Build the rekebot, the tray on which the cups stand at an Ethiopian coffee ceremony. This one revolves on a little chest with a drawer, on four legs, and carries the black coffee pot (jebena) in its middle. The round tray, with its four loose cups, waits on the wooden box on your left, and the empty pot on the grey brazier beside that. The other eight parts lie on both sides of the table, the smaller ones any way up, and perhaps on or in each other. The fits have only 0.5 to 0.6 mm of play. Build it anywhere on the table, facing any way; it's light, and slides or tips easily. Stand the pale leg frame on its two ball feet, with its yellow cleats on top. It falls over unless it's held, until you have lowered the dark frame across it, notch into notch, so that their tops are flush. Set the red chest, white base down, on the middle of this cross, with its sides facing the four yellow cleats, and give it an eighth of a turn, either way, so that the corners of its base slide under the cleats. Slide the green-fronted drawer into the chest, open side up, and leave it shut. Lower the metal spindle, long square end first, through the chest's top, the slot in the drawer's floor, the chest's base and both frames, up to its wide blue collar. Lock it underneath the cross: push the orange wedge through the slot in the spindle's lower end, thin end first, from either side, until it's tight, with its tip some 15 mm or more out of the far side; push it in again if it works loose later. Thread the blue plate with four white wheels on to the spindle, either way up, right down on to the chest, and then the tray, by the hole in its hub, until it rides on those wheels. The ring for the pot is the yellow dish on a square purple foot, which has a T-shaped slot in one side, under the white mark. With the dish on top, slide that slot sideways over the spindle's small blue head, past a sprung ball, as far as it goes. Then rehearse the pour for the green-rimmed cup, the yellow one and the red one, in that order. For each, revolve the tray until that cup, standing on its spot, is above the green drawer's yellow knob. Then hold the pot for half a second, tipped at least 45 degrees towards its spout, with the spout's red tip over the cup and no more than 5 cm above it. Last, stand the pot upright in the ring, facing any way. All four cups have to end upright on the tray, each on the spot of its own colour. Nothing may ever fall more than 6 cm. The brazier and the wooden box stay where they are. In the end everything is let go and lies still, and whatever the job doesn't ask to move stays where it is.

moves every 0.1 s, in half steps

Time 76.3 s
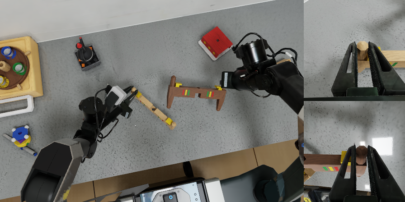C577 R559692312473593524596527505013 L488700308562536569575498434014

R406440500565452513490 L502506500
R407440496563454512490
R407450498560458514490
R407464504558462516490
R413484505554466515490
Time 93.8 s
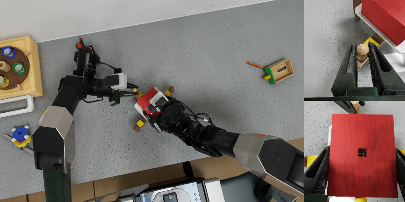C577 R504696294448565555573500569072 L490701307586551504505499400014

hold
R502496502
R502494502
R502494502
R500494502
R500494502
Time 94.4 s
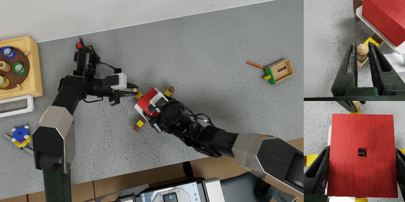C577 R504696294448565555573500569072 L490701307586551504505499400014

R502496502
hold
hold
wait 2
R496508497
R495514497502498500490
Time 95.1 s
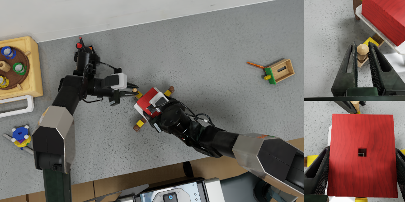C577 R504696294447564556573500568072 L490701307586551504505499400014

R496522497
R499526496
R499522496498500498507
R498514498
R498506500500508498514
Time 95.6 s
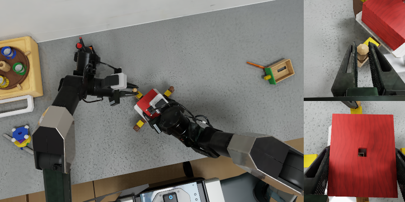C577 R504699294448564557574500567073 L490701307586551504505499400014

R498502500500518498500
R496502497500532500496
R497506495498542500489
R496510491498544498492
R494510491499542496500
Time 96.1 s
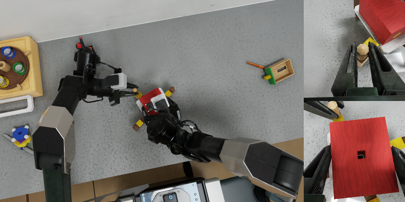C577 R505697296471563572593501537075 L490701307586551504505499400014

R492512490499542496500
R491512492499544496500
R491512494499544496507
R493512496499546496500
R494512499499536496500
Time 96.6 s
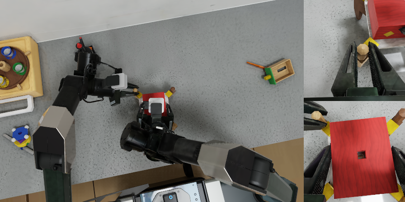C577 R505697294501564577600501497075 L491700307586551504505499400014

R494514501499526494500
R496516501499514494500
R494512501
R496512499
R498512500
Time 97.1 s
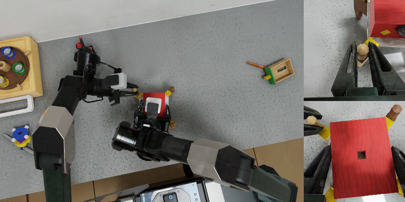C577 R505697294510563577599499488075 L490701307586551504505500400014

R498512500
R498510500
R500510500
R500508500
R500508500
R500506500
R500506500
R500506500
R500506500
R500506500
R500506500
R500506500
R500506500
R498506500
R500504502498488502500
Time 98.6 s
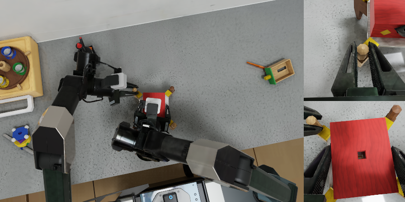C577 R504697295510562577599498489075 L490701307586551505505500400014

R501504504498476502500
R502498502499472506500
R500486500501472506500
R504480499501484504500
R504478499501496504500
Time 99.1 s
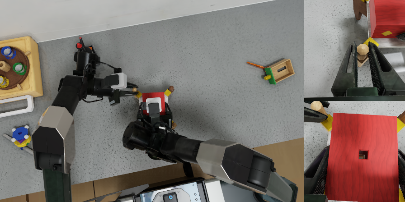C577 R504700295495564577600498508073 L490701307586551505506500400014

R504480501
R502484500
R502486498
R502486500
R502488500
R502492498
R502496498
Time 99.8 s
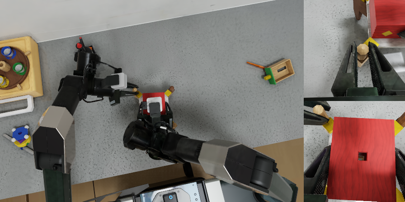C577 R504699295494564577600499508073 L490701307586551504505500400014

R500500500
R500500500
hold
hold
R500502500500500500514
R500500500500500500513
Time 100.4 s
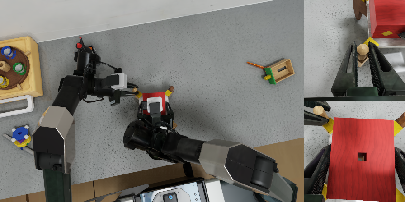C577 R504699295494564577600499508081 L490701307586551504505500400014

R500500500500500500508
hold
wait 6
R500490492 L500500500500500500514
R498480481
R499460465 L493496503500500500511
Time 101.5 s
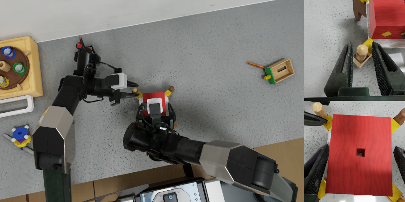C577 R505697293495564576600497508085 L490700307586551504505499400025

R500444451 L487494504
R512444462501504506500 L473482503
R523448476500508508500 L459476502
R546470507498514508494 L455472499
R559486530498518508494 L462470497500498498500
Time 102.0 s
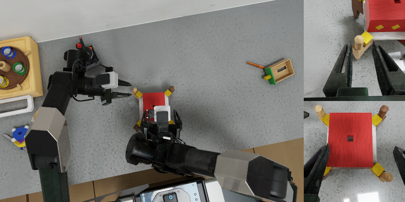C577 R510688288498565576600501502082 L484695306586550503504499400026

R569498542496522507500 L469470492
R571500543496524509494 L481482482503498496505
R573500541498524510495 L494492470502498492505
R576500539498524510500 L500496459500498492500
R552500527499518506500 L500502471
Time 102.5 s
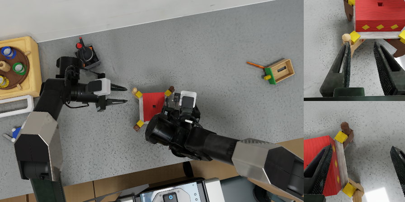C577 R526689297508566574599506484076 L482692300589545504505499400030

R554498525499518506494 L499502465499500496500
R564502525498520508494 L501504453501500494500
R578504528498524510500 L500506439500498492500
R555500519500518508500 L498502457
R556500515501518506494 L499504453499500496500
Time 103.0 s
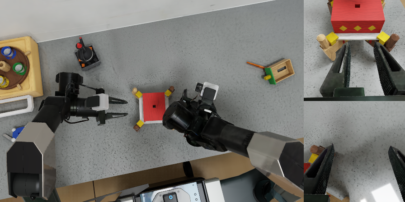C577 R539691302515568572595511470069 L482693290592540504505500400030

R564504515500522508494 L501504445501500494500
R580506516500526510500 L499506431499500494500
R557500513501518506500 L499504453
R557504513501518506494 L498504469
R564510517500522510494 L499502475500498498500
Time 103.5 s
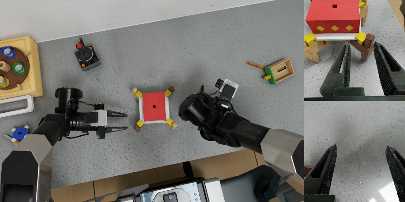C577 R553692305522569569588516456062 L483694279593536504505499400030

R580516520500526510500 L500502469
R554508515501518506500 L498502479
R551512518501518506494 L500502492
R554522527500522508494
R571530532500526508500
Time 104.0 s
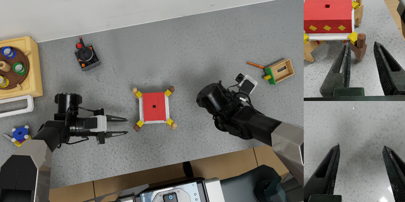C577 R566696310528570565579522442055 L483694276593535505505499400030

R551522522499518504500
R555522519499520504493
R561524522502522509493
R575530525502526509500
R556522517501520504500
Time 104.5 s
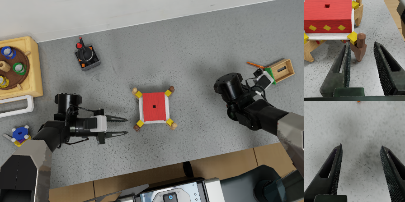C577 R580701315534571561567527431049 L483694276593535505505499400030

R557520513501520504494
R564522515503520507494
R578526516502524509500
R557518509501518504500
R552516504502518502494
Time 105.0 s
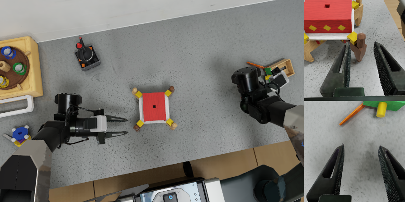C577 R593705318539572558555532423042 L483694276593535505505499400030

R548514503503516505494
R550516504501516504500
R542514502501514504500
R534512503501510504500
R526510501502508502500
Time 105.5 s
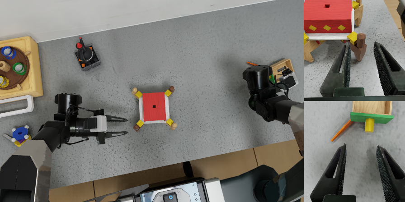C577 R601707319542572555546536419038 L483694276593535505505499400030

R522506500502508502500
R518506500500506502500
R518506500500506502500
R518506500502506502500
R516506499
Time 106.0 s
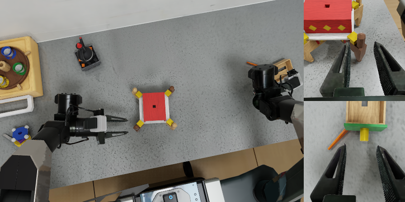C577 R605708320544572554542537417038 L483694276593535505505499400030

R513506498
R506504499
R502504498
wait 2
R504510503500502500500
R507516505
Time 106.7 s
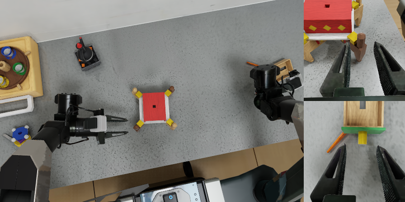C577 R607709320544571554541538417038 L483694276593535505505499400030

R510528510
R512534513
R510534510
R511530508
R509524508
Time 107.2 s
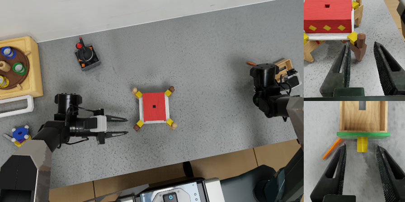C577 R609715323544571554541538417038 L483694276593535505505499400030

R509518508
R507516507
R505510507
R505510507
R506510509
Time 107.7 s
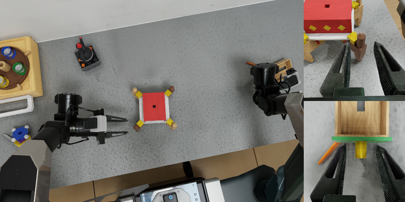C577 R610718324544572554541537417038 L483694276593535505505499400030

R505508507
R504506503
R502502502500500500462
R500500502500500500462
R500500502500500500476
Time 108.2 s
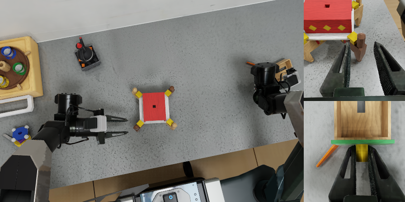C577 R610719325544572553540537416014 L483694276593535505505499400030

R500498502500500500487
R500498502500500500487
R500500500500500500487
hold
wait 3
R500486500 L506506499498500500500
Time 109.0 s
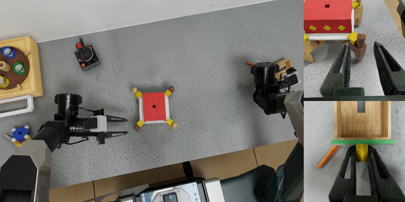C577 R610719325545572553540537416014 L483694276593535505506499400030

R500472500 L515514499
R484452497496496497490 L527524497
R470434496495490493490 L536528495
R435430487487480485490 L538526495
R411432476480472480490 L535524497
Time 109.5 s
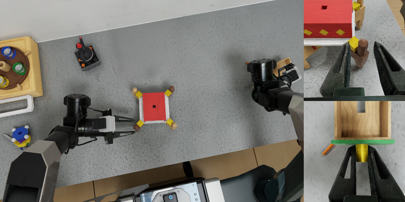C577 R604710321546575548549523416014 L489698276594535506506500400030

R393432465474462475490 L527518497
R392428456473458472490 L519514496
R400422448475456471490 L511508498498502502491
R409416443478456467490 L506506499498502502491
R423408438480454466490 L504504501500500500480
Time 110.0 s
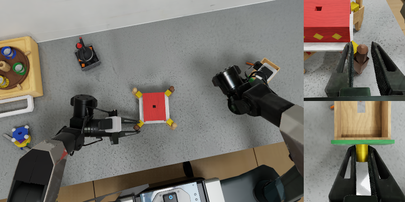C577 R584693309552572545575487435013 L492700276594535505506499400019

R429404437482452466490 L502504500500500500485
R432410440489456471490 L502504500500500500484
R429420445494456476490 L502504498500502500486
R411458456500462490490 L502502498500502500487
R390490466506466501490 L500504498498500500487
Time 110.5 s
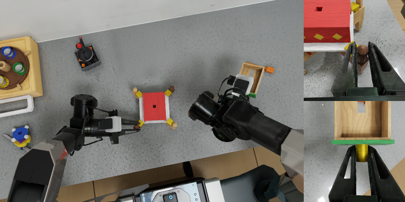C577 R568676296548566558587468464013 L492700276594535505506499400014

R378514468508470510490 L500504498
R373526463506472513490
R375528453506474513490
R376530445505474515490
R383532434505472515490
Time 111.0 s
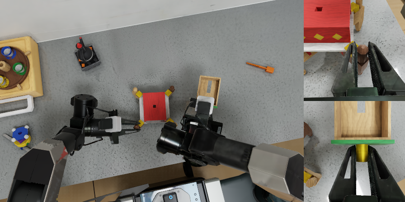C577 R540681286527567569596481481013 L492700276594535505505500400014

R388530427505474515490
R396526416503474515490
R397526410501474515490
R405526404501476515490
R410528399501476515490
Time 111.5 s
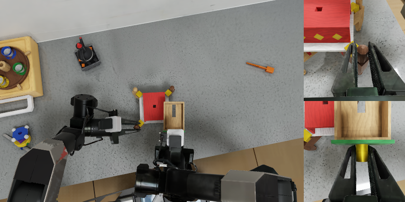C577 R517686267504568573600495499013 L492700276594534505505500400014

R426538398496476511490
R440546401492478511490
R468556437485486505490
R490564469480490498490
R504546501486496497490
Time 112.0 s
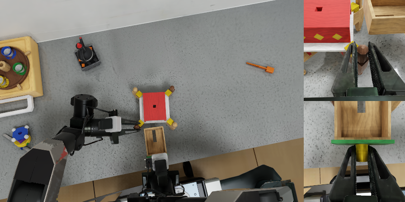C577 R507698252490575565599502512013 L492700276594534505505500400014

R507526514492502498490
R506510511
R503502507
hold
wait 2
R501500504
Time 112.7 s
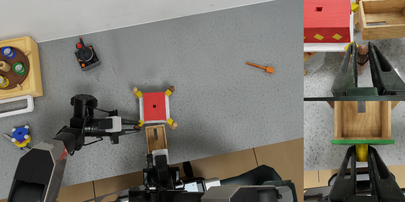C577 R508701253492577563599501511013 L492700276594534505505500400014

R500500508502498500490
R500498512
R501496515
R500504512
R500512508500502498490
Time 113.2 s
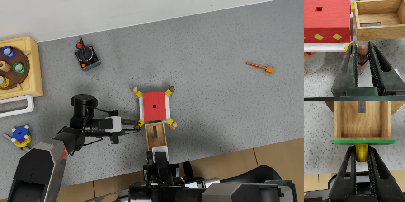C577 R508701256491577564599502512013 L492700276594534505505500400014

R500508508
R500500510500500500490
R504498509
R509498506
R505500507500506500490
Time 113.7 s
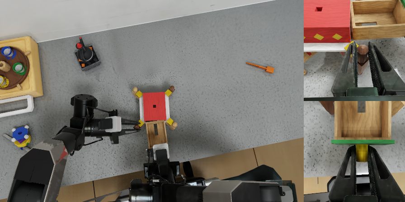C577 R508702257492577564599501512013 L492700276594534505505500400014

R498500510500510500490
R492502511500508500490
R490502510502508498490
R489502512502510498490
R490502510502510498490
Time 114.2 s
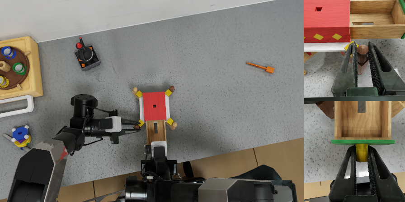C577 R507701259496577563600502505013 L492700276594534505505500400014

R492502509502506500490
R497502504
hold
hold
R500500510
R500498518500498500490
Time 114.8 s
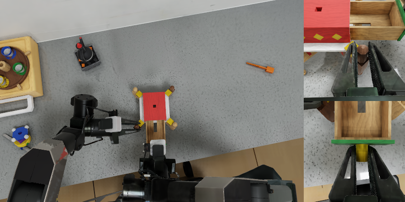C577 R506702260497577564600502503013 L492700276594534505505500400014

R500498541
R501500555
R501498545
R499498549
R499500547
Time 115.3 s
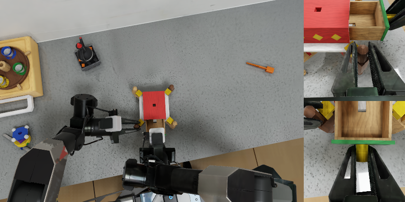C577 R506702268496578563600501506013 L492700277594535506506500400014

R499500549
R498500540
R500500533
R499502524
R500502520
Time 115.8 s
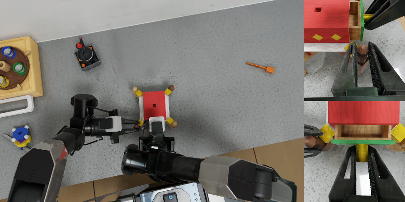C577 R505701276496577564600502504013 L492700277594535505506500400014

R500502520
R499502516
R499502516
R499502514
R500502510
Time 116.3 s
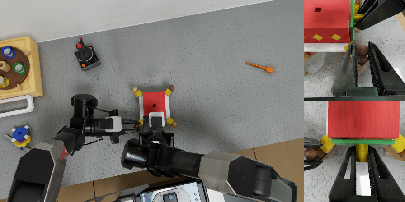C577 R505701279496577564600502504013 L492700277594535505505501400014

R501502506
hold
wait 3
R500502502500498498514
R500502502500498498512
R500502500500500500510
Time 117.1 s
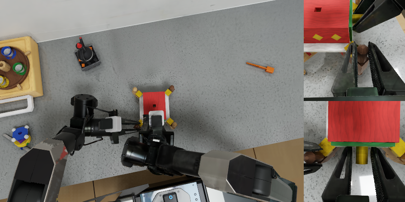C577 R505702280496577564600502504023 L492700276594534505505500400014

hold
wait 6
R501486494 L500500502502500500514
R501474486
R499458475 L497494504502500500510
R496446467 L493480513511500498500
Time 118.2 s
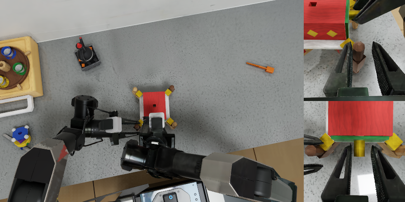C577 R506698277498577564600499504024 L492701275593535504505497400025

R496450471 L477472512509500498500
R496462477 L464464509509500498500
R498482487 L440462517504492503506
R499492494 L426462524502488509506
L411480539492474519508
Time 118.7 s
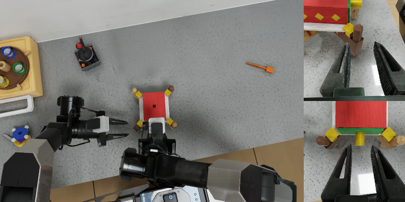C577 R506692273497577564600500505024 L480699275591542505510491401031

L400500550482462529505
L392512550479452535508
L388514549479448537506
L384510542481448535508
L383508536481446533505
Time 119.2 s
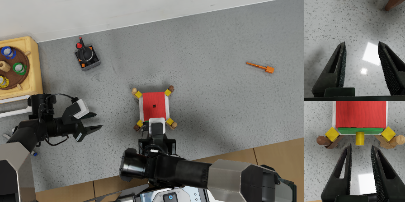C577 R506692273497577564600501505024 L454706282566572522554475420043

L378502527483444533508
L377498523484444531506
L377492514486444530509
L376490508488444530506
L376484498490444531509
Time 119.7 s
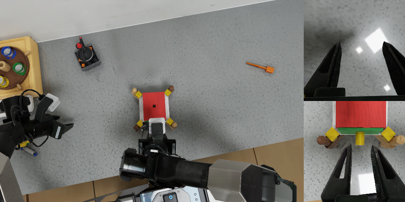C577 R506692273497577564600501505024 L426710281530592527591482462055

L377480494490442531506
L378474486492442529508
L379472482494442529506
L387468476496444530508
L393466473497448528505
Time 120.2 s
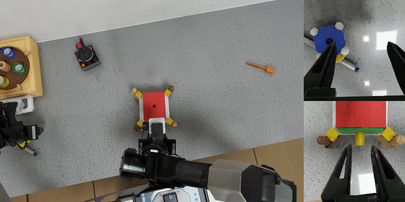C577 R506692273497577564600501505024 L398708273493598518599504513068

L422468483500464520505
L444472493505476515500
L469478504506488509500
L484480511507496505500
L489482514509500504500
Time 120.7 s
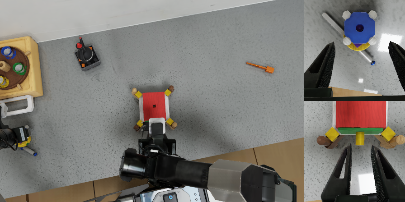C577 R506692273497577564600501505024 L390706269483598513595513527071

L491484515509500504500
L491484515510500502500
L491484515508500502500
L492488511505500503500
L496492507
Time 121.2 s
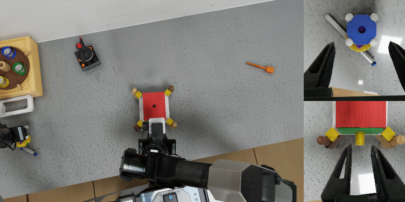C577 R506692273497577564600501505024 L389704270482597515595513528071

L499496504
hold
hold
hold
L502512502500502498500
L502524502
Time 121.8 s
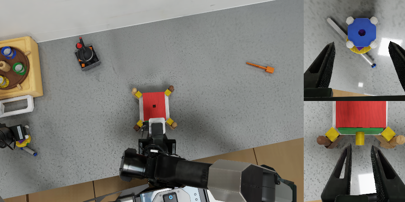C577 R506692273497577564600501505024 L389704271482597517595513528071

L499534504502502498500
L498540502
L498538500
L498530500500500498500
L498524502
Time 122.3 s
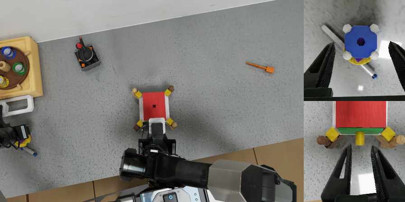C577 R506692273497577564600501505024 L388711272482596519595512528071

L498522500
L498522500
L498516498
L498516500
L498516500
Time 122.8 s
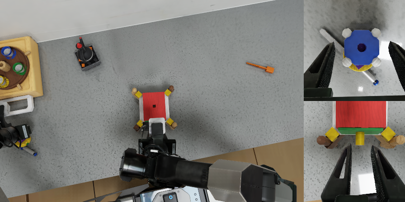C577 R506692273497577564600501505024 L388714273482596520595512528071

L500514498
L500510498
L500506498500500498460
L500504498500500498460
L498504498498500500460
